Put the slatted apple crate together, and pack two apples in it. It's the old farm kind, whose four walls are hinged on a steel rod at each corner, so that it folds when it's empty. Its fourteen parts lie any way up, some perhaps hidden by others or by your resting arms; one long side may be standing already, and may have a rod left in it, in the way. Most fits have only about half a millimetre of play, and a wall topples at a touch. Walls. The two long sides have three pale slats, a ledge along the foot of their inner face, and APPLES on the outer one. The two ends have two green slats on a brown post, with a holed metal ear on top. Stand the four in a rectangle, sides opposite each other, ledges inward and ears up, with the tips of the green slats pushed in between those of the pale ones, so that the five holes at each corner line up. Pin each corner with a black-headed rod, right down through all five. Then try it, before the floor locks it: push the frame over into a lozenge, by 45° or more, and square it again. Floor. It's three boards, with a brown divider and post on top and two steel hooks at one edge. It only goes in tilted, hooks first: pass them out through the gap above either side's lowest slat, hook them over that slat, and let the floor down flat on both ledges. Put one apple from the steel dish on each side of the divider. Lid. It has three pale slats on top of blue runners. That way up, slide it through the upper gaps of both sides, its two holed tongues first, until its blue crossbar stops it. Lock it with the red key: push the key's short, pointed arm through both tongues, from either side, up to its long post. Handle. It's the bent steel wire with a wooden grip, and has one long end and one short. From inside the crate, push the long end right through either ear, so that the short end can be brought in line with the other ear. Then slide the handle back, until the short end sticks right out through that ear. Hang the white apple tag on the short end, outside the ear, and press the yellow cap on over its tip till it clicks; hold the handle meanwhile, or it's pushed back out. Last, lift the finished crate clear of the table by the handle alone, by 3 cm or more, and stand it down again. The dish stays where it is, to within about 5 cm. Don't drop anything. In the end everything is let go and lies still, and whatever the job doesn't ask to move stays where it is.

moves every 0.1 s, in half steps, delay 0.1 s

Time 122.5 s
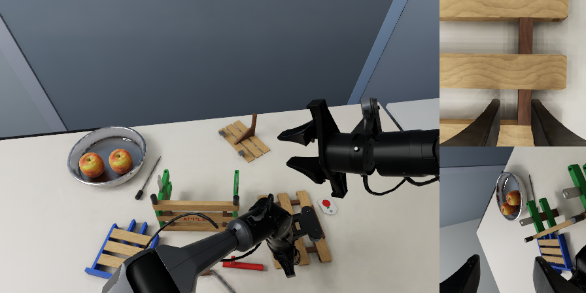C549 R526595330434553553536585461044 L541684320535593507513502401027

L505506491
L505506491
L503504492
L501504492
L501502494
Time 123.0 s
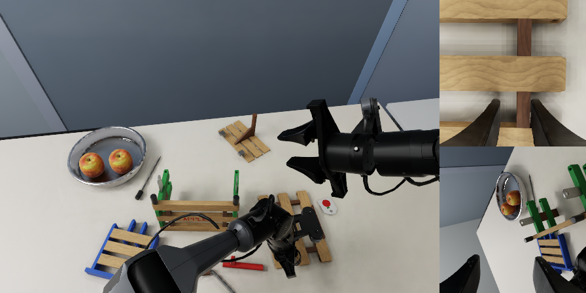C549 R526595330434553553536585461044 L542685319535593506513502401027

L500502496
hold
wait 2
L498502498500498502474
L498500498500498502474
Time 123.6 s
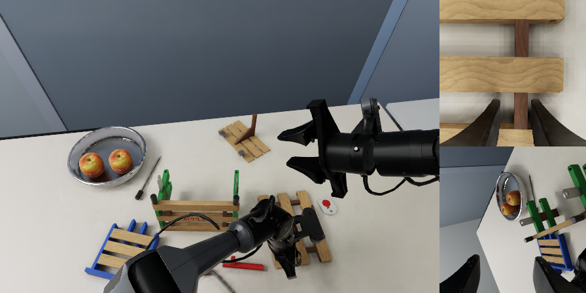C549 R526595330434553553536585461044 L542685319535593506512502401013

L498500500500500502487
L498500502500500502490
L498500502500500500490
L498500502500500500490
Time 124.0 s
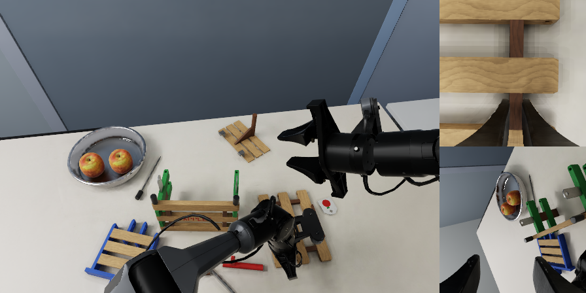C549 R526595330434553553536585461044 L542685319535594506513502401011

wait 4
L500478498
L500456498
L486444480502512502490
L476432467506524501490
L463426457512536501490
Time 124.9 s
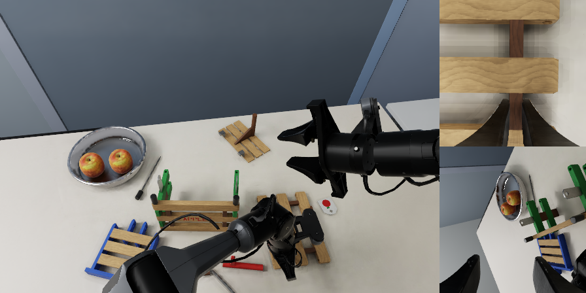C549 R526595330434553553536585461044 L540683316532595503510500401011

L457426457516544502490
L471440469512534499490
L465446472514534500490
L453448472518538502490
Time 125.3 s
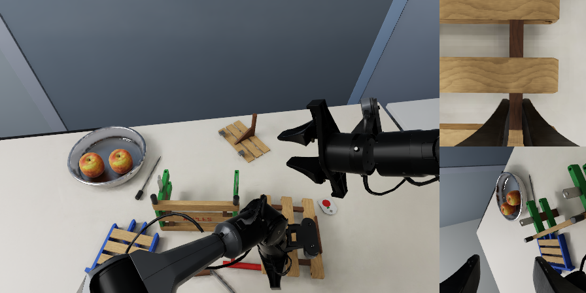C549 R526595330434553553536585461044 L533674310530595501490504401011

L464456480516530502490
L461452487520532502490
L453450487522536503490
R492504497506492499500 L437452485525544507490
